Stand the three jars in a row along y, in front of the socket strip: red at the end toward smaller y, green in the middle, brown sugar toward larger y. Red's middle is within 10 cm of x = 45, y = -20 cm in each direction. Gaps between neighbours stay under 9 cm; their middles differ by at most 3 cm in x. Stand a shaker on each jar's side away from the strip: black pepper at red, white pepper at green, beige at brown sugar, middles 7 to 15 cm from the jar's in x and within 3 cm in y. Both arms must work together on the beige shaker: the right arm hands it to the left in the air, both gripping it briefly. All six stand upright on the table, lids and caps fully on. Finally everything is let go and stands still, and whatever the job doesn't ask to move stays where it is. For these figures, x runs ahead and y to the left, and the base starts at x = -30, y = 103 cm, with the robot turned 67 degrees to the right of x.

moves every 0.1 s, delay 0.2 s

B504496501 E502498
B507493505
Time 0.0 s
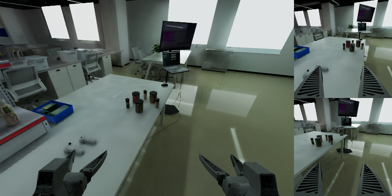C529 R571612328501536593600499499119e548561167 L441608329501533594600500498119e439559165 E500530

B511490507
B514487508
B515485509
B516485509
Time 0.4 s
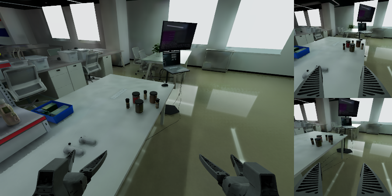C530 R573613330501536593600499499119e551563169 L442609330501533594600500499119e441560166 E500530

B516484510
B516484510
B516484510
B516484510
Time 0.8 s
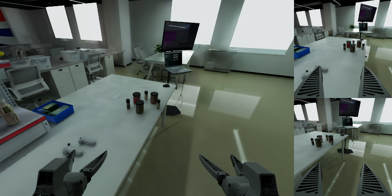C530 R574614330501536593600499500119e552563169 L443610330501533594600500499119e443561165 E500530

B515485510
B515485510
B515485510
B516485510
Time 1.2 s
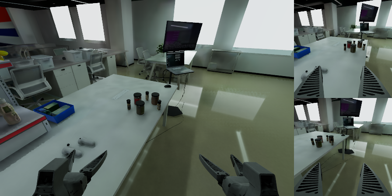C530 R572614329501536593600499500119e551564168 L442611330501533594600500499119e441562165 E500530

B516484509
B516484510
B516484510
B516484510
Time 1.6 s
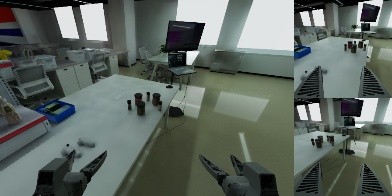C529 R574612331500536593600499500119e553562170 L444609331500533594600500499119e443559167 E500530

B516485510
B516485510
B516485510
B515484509
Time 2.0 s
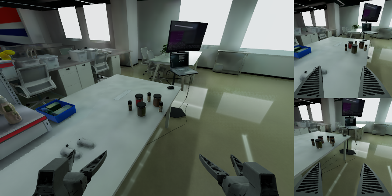C529 R572612329503536593600499497119e547561169 L442608332503533594600500497119e438559168 E500530

B515484510
B515484510
B516484510
B516485510
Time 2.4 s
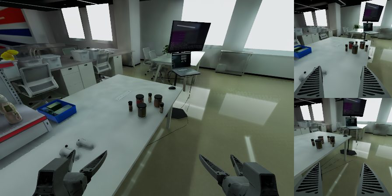C530 R574615329501536593600499499119e551565168 L444612330501533594600500498119e441563166 E500530

B516485510
B516485510
B515484509
B515484509
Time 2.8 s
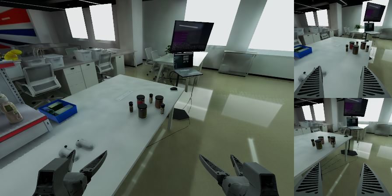C530 R574616329502536593600499498119e550566169 L443612331502533594600500498119e440563167 E500530

B515484510
B516484510
B516485510
B516485510
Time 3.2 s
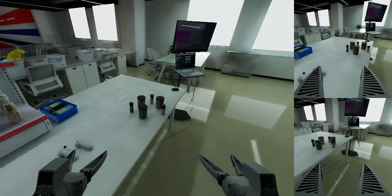C529 R575616330500536593600499500119e554566169 L445612330500533594600500499119e445563165 E500530

B516485510
B515484510
B515484510
B515484509
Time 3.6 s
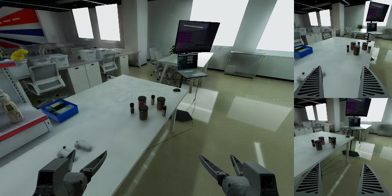C530 R576614328501536593600499499119e553564168 L445610329501533594600500499119e443561165 E500530

B515484509
B516485510
B516485510
B516485510
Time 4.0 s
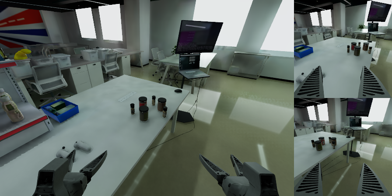C529 R574612332500536593600499500119e553562171 L444609332501533594600500499119e443560167 E500530

B516484510
B515484510
B515484510
B515484510
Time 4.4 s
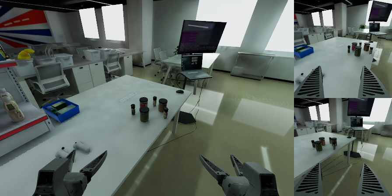C530 R570614328503536593600499497119e544564167 L440610331503533594600500497119e434561167 E500530

B515484510
B515485509
B516485509
B516485510
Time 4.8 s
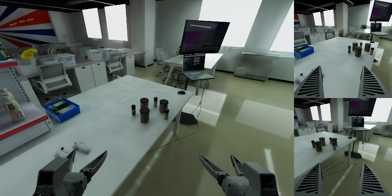C530 R573615329501536593600499499119e552565168 L443611330501533594600500499119e442562165 E500530

B516484510
B515484510
B515484510
B515484510
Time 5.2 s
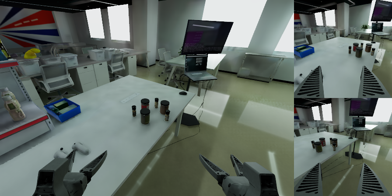C530 R578614327501536593600499499119e556563167 L448610328501533594600500499119e446561164 E500530

B515484510
B515485510
B515485510
B515485510
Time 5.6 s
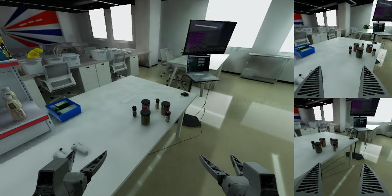C530 R579616332501536593600499500119e557566171 L448612332501533594600500499119e448563167 E500530

B515484509
B516484509
B516484509
B516484510
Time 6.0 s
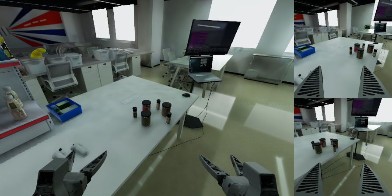C530 R574616327501536593600499499119e552566166 L444612328501533594600500499119e442563163 E500530

B515484510
B515485510
B515485510
B515485510
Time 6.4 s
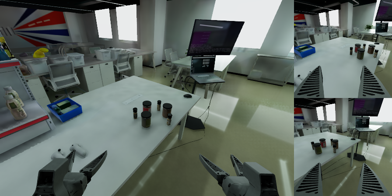C530 R573615328502536593600499498119e550565167 L443612330502533594600500498119e440563165 E500530

B515484510
B515484510
B515484510
B515484510
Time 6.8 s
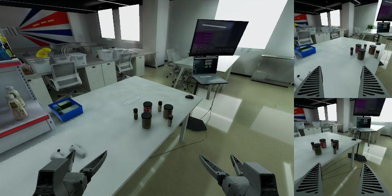C529 R573615330500536593600499500119e552564169 L443611330500533594600500499119e442562165 E500530

B515485510
B515485510
B515485510
B515484509
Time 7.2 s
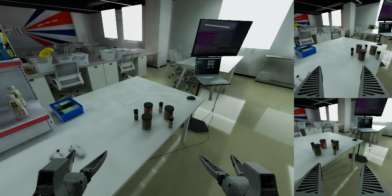C530 R577610331501536593600499499119e555559170 L447606332501533594600500499119e445557168 E500530

B515484509
B516484510
B516484510
B516484510
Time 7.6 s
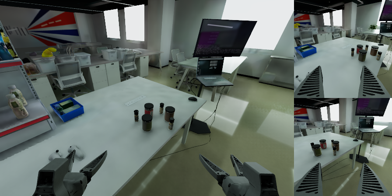C530 R577616331502536593600499499119e554566170 L446612332502533594600500498119e444563168 E500530

B515484510
B515485510
B515485510
B515485510
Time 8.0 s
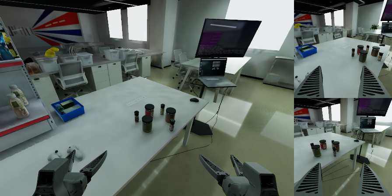C530 R576618330501536593600499499119e554568169 L446615331501533594600500499119e444566166 E500530

B515485510
B515484509
B515484509
B515484509
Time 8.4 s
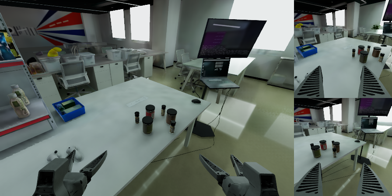C529 R573610333501536593600499499119e551560172 L443607334501533594600500499119e442558169 E500530

B515484510
B515484510
B515485510
B515485510
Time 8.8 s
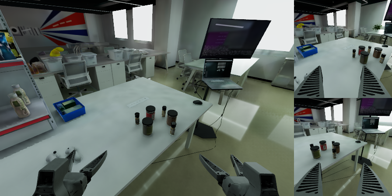C530 R574615329501536593600499499119e552565168 L444612329501533594600500499119e442563165 E500530

B515485510
B515484510
B515484510
B515484510
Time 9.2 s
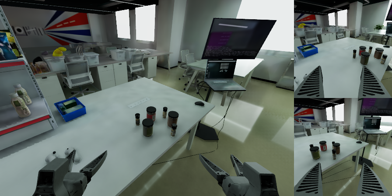C530 R571609329502536593600499498119e548559168 L441606330502533594600500498119e438557166 E500530

B515484510
B515484510
B515484510
B515485510
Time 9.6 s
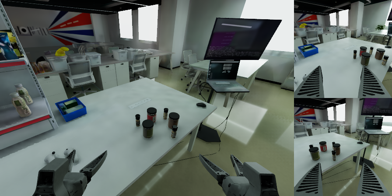C530 R578617330501536593600499499119e556566169 L448613331501533594600500499119e446564166 E500530

B515485510
B515485510
B515485510
B515484509
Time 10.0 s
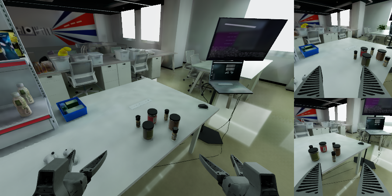C529 R574611332502536593600499498119e550561172 L444608334502533594600500498119e440559170 E500530

B515484509
B515484509
B515484510
B514484510
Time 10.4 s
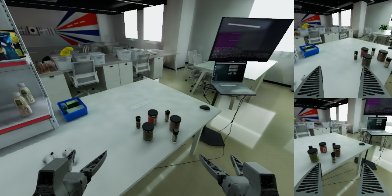C530 R570618327500536593600499500119e550568166 L440615326500533594600500500119e440566162 E500530

B514485510
B514485510
B515485510
B515485510
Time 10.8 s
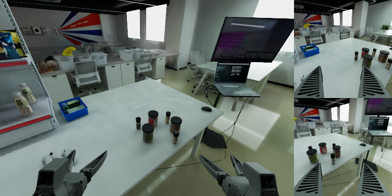C530 R573615328502536593600499498119e549564168 L443611331502533594600500497119e439562166 E500530

B515484510
B515484510
B515484510
B515484510
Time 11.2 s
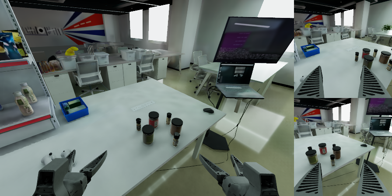C530 R578616330501536593600499499119e556565169 L447612331501533594600500499119e446563166 E500530

B515484510
B515484510
B515485509
B515485509
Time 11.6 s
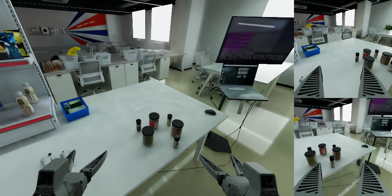C529 R573613328502536593600499498119e549563168 L443610331502533594600500497119e439561167 E500530

B514485510
B514485510
B514484510
B515484510
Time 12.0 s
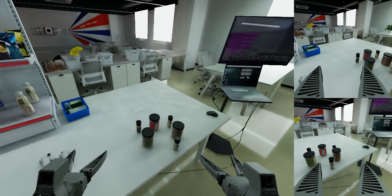C530 R575613330501536593600499500119e554563169 L445609330501533594600500499119e444560166 E500530

B515484510
B515484510
B515484510
B515485509
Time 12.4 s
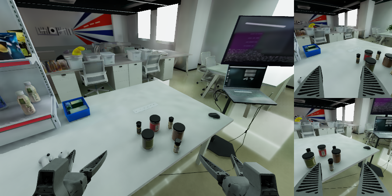C530 R576613330501536593600499499119e554563170 L446609331501533594600500499119e444560167 E500530

B515485509
B514485510
B514485510
B514484510
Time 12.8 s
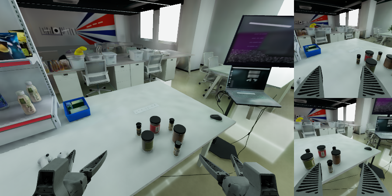C529 R574612329502536593600499498119e549562169 L443608332502533594600500497119e440559168 E500530

B514484510
B515484510
B515484510
B515485510
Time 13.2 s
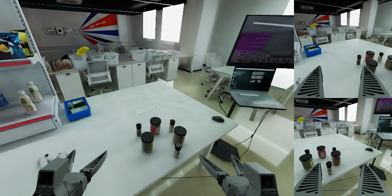C530 R575613331501536593600499500119e553562170 L444609331501533594600500499119e443560166 E500530

B515485510
B515485510
B514485510
B514484509
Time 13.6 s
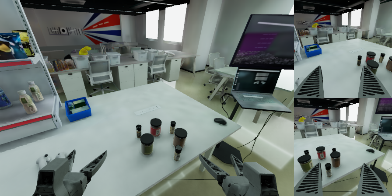C530 R576613331501536593600499500119e555563170 L446609331501533594600500499119e445560166 E500530

B514484509
B514484510
B515484510
B515485510
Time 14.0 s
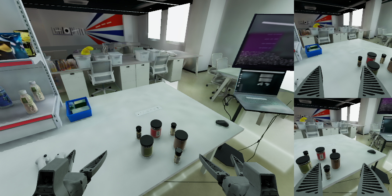C530 R577613328502536593600499498119e553563167 L447610330503533594600500497119e443561166 E500530

B515485510
B515485510
B514485510
B514484510
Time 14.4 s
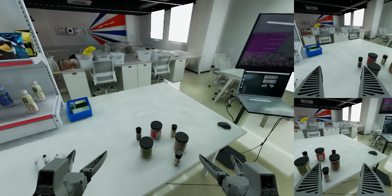C530 R575613329501536593600499499119e553563168 L444610329501533594600500499119e443561165 E500530

B514484510
B514484510
B515484510
B515485510
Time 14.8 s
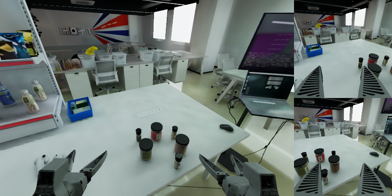C530 R573615328501536593600499499119e552565167 L443611329501533594600500499119e442562164 E500530

B515485509
B515485509
B514485510
B514485510
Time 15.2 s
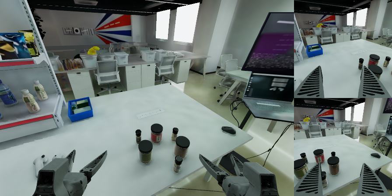C530 R573614327502536593600499498119e549564167 L442611329502533594600500498119e439562165 E500530

B514485510
B514484510
B515484510
B515484510
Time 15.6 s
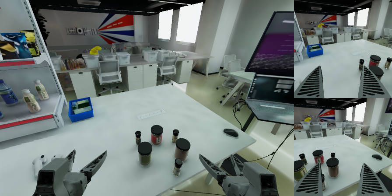C530 R573614331501536593600499499119e552564170 L443610331501533594600500499119e442561167 E500530

B515484510
B515485509
B511488507
B507492504
